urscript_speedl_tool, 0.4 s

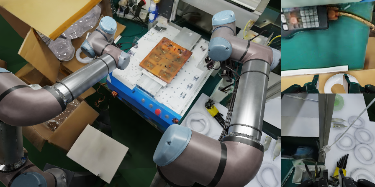R 425 723 402, 40 85 -34, -51 -9 -85, 23. L -229 860 664, -28 93 24, -66 -1 -75, 49. Camera 994, 0 91 41, 100 0 0

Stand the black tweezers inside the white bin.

speedl(in_tool([0.002, 0.000, -0.004, 0.01, 0.00, 0.00]), a=5) # right
rq_move(189) # right
speedl(in_tool([0.000, 0.000, 0.000, 0.00, 0.00, 0.00]), a=5) # left
rq_move(113) # left
